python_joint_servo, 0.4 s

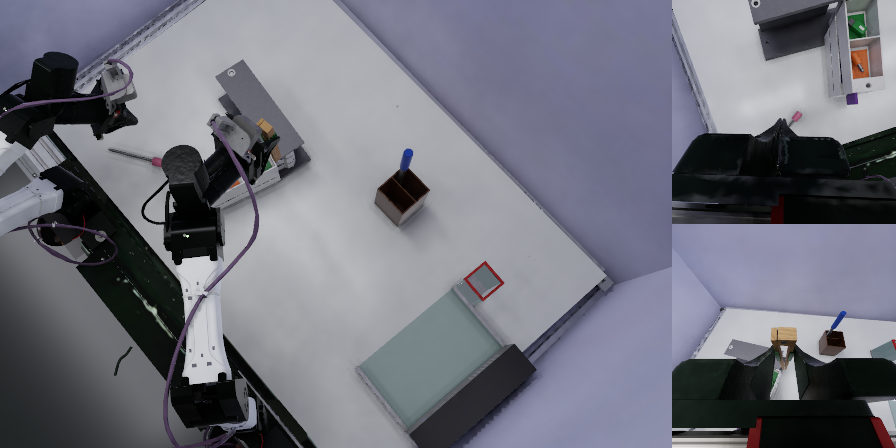R joints 55 98 98 -13 45 11, 372 28 355, 97 16 -16, 16 -99 -4, 25. L joints 16 44 46 -49 26 25, 217 303 172, 71 -26 -65, -34 -94 0, 0. Camera 199 -348 1356, 15 18 -97, 75 -66 0
right.servo_j([0.957, 1.707, 1.707, -0.232, 0.793, 0.198])
right.gripper.move(0.025)
left.servo_j([0.288, 0.772, 0.805, -0.853, 0.461, 0.441])
left.gripper.move(0.000)

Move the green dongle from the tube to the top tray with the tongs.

right.servo_j([0.792, 1.590, 1.565, -0.234, 0.657, 0.160])
right.gripper.move(0.014)
